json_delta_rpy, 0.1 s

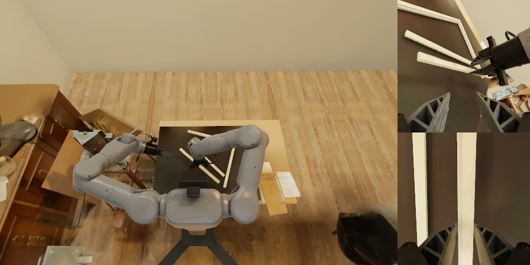R 305 -17 133, -2 0 -100, -74 68 2, 18. L 336 162 215, -6 -86 -51, -52 -41 75, 33. Camera -155 -25 1392, 48 1 -88, 0 -100 -1

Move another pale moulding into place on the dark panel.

{"right": {"position": {"x": 0.6, "y": 0.1, "z": 0.1}, "grip": 0.00}, "left": {"grip": 0.43}}
